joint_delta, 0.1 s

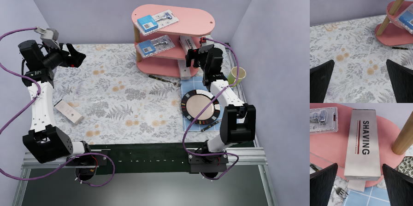R joints 3 87 59 16 -13 -3, 475 -240 228, 94 27 -21, 28 -96 1, 77. L joints 19 77 76 -19 41 1, 398 322 317, 88 -40 -26, -35 -91 21, 91. Camera -186 -13 970, 46 -3 -89, -2 -100 2

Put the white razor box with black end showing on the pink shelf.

R493440489446485497501 L592561601400612567500
